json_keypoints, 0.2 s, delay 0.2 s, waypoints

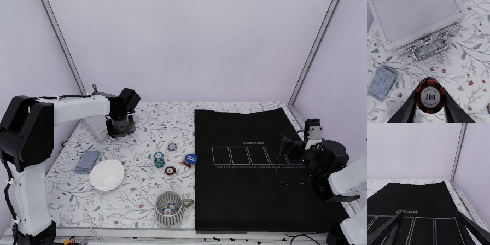R 378 -397 129, 99 7 -14, 6 -100 -2, 95. L 431 283 91, 40 24 -88, 41 -91 -6, 41. Camera -153 1 680, 74 3 -67, 2 -100 -2
{"right": {"points": [259.1, -405.1, 145.7, 373.9, -340.0, 129.5, 381.3, -454.4, 127.7]}, "left": {"points": [382.7, 253.3, 197.4, 443.1, 254.9, 89.4, 418.0, 310.2, 93.3]}}

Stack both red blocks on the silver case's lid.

{"right": {"points": [259.2, -405.1, 145.9, 374.0, -340.0, 129.8, 381.4, -454.3, 128.0]}, "left": {"points": [420.4, 298.6, 217.1, 485.9, 302.8, 113.7, 466.8, 347.6, 114.9]}}
